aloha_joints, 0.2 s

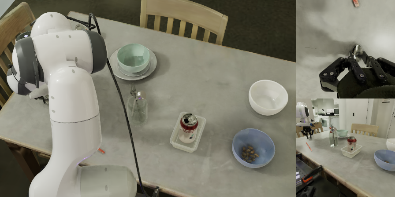R joints 24 36 18 -117 -22 149 14, 427 405 18, 0 -1 -100, -68 73 -1, 32. Camera -290 -264 1227, 56 19 -80, 32 -95 0
[0.419, 0.627, 0.321, -2.034, -0.387, 2.607, 0.243, 0.36]

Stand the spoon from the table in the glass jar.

[0.403, 0.499, 0.385, -1.990, -0.359, 2.345, 0.165, 0.00]
